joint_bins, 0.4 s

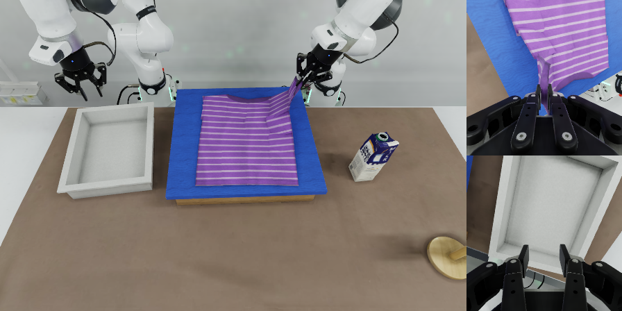R joints -3 -30 -5 -130 -3 100 -30, 390 -469 278, 0 0 -100, 41 -91 0, 42. L joints -14 -40 -9 -143 -30 106 6, 309 186 258, -4 -40 -92, -27 -88 39, 12. Camera 1051 -45 882, -58 1 -81, 0 100 1

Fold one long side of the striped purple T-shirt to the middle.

128 128 128 128 128 128 128 123 128 127 133 118 127 134 139 0
